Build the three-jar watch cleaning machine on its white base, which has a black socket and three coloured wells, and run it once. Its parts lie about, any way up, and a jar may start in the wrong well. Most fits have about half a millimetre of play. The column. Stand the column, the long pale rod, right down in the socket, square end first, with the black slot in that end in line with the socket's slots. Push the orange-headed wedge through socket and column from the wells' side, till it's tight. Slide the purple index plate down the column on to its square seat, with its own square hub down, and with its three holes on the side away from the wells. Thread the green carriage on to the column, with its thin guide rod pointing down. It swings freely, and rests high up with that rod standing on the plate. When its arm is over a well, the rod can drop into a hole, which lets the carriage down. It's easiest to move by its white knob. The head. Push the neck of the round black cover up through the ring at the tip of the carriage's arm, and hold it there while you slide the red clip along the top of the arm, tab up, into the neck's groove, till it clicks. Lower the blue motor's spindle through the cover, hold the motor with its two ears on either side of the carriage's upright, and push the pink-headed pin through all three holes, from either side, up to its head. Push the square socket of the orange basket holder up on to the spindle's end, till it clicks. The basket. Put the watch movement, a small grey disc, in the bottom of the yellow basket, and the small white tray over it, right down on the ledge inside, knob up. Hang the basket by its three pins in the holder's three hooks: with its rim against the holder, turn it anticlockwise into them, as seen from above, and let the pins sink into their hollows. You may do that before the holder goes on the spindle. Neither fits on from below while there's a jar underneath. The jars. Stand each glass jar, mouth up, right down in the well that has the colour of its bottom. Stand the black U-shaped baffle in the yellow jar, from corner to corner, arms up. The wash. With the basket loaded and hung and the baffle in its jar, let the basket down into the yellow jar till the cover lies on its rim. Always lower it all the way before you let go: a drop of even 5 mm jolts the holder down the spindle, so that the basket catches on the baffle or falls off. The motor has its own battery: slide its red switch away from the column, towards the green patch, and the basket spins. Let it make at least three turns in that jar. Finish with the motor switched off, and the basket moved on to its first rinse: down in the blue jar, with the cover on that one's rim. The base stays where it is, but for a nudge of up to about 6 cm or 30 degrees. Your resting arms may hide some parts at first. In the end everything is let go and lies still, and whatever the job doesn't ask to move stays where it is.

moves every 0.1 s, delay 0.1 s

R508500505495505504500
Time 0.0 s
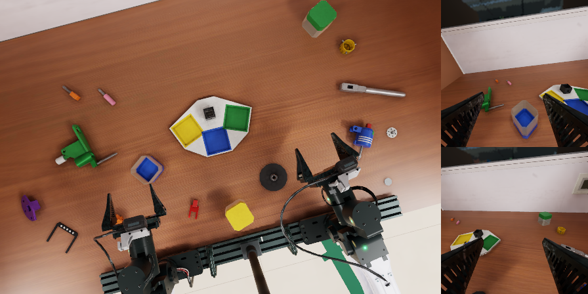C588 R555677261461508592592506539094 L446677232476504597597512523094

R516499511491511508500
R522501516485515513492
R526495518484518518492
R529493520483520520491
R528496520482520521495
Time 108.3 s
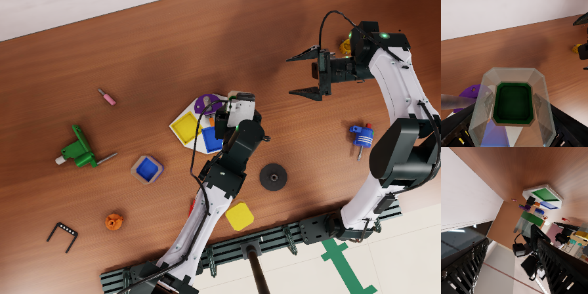C588 R542686303405529495518543412078 L512693285510560579599497490064

L495504495
L495504495
L496502496
L497501496
L497501496
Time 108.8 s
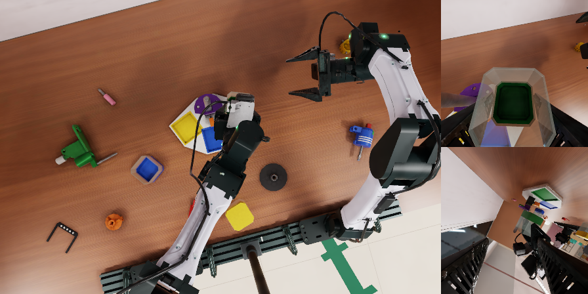C588 R542686303404529495518542411078 L511694284509561579599498490064

L497501496
L497501496
L497500496
L498499497
L499497498
L499497498
L499497498
L499497498
L499497498
L499497498
L500497498
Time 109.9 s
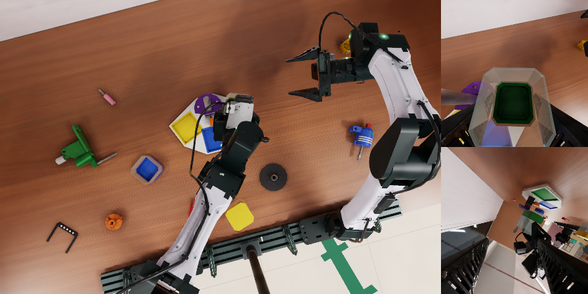C588 R542686303404529495518542411078 L511695284508561578600499491064

L501495499
L501495500
L501495500
L500495500
L503509499499501500490
L505524497497502501490
L505529497497502501490
L505534496496502501490
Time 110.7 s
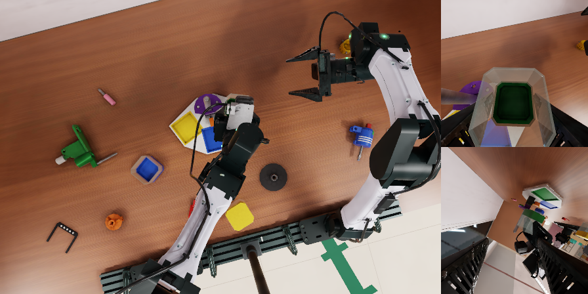C588 R542686303404529495518543411078 L511697283508561579600499490064

L503532496496502501490
L504528497498502500490
L504526498
L504528497497502500490
L504528496497502500490
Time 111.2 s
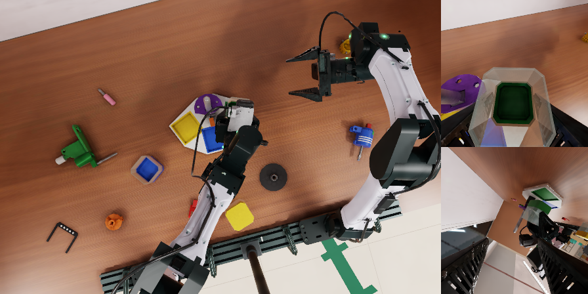C588 R542686303404529495518543411078 L512705283509561579599500489064

L504526497497502500490
L502515498498501500490
L500503500500500500490
hold
hold
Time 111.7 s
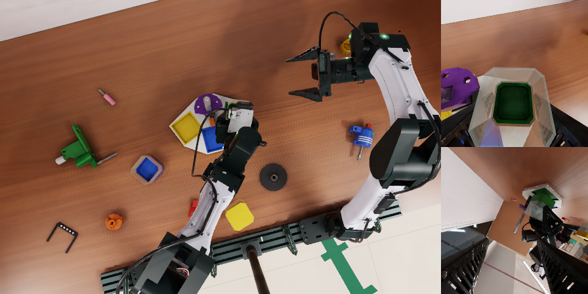C588 R542686303404529495518543411078 L512710283509561579599500489064

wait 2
L498503501
L497506502500499499490
L497506501
L497507500
L497508500
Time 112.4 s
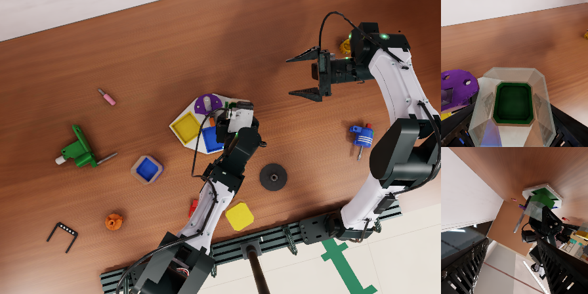C588 R542686303404529495518543411078 L512709283510559580599499489064

L497507500
L498507500
L498507500
L498507500
L498507500
L497507500
L498507500
L499505500
L499504500
L499504500
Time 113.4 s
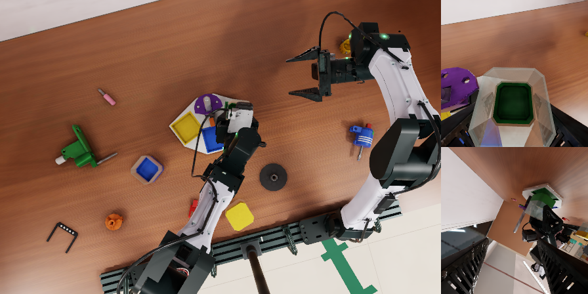C588 R542686303404529495518543411078 L512710283509560580599499489064

L500504500
L500504500
L500504500
L499503500
L499504500
L500503500
L500503500
L500502500
L500502500
L500502500
L500502500
L500502500
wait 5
L499501501
L497502502499499500490
L497502502
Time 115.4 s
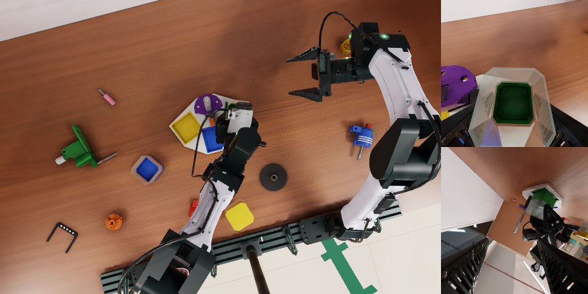C588 R542686303404529495518543411078 L512711283509560579599499489064

L498501502
L498499502
L498498502
L498498502
L498498502
L498498502
L498498502
L498498502
L498498503
L499497503
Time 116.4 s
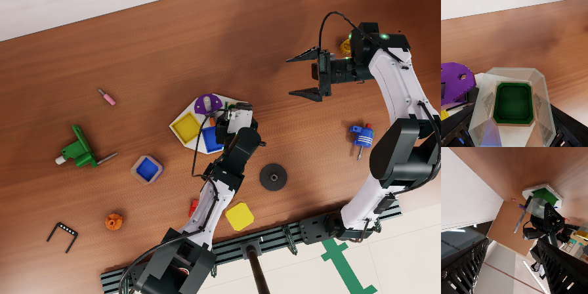C588 R542686303404529495518543411078 L512712283509561579599499490064

L499497503
L499497503
L499497503
L499497503
L500497503
L500497503
L500497503
L500497502
L501497502
L501497502
L501497502
L500497502
L501497502
L501497502
L500497502
L500497502
L501497502
L501497502
L500497502
L500497502
L501497502
L502482504503500499490
L502468506505501499490
L502466507505501499490
L503465507506501498490
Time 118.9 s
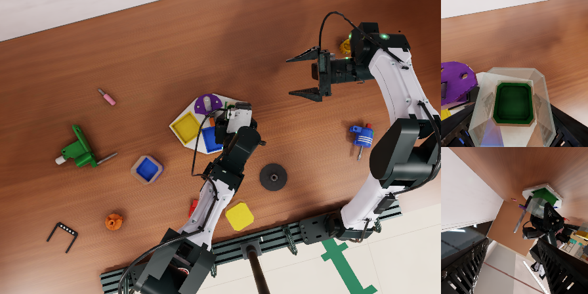C588 R542686303404529495518543411078 L511712282508563577600500490064

L502480506505501498490
L500498503503500499490
L500499502
hold
L498504498
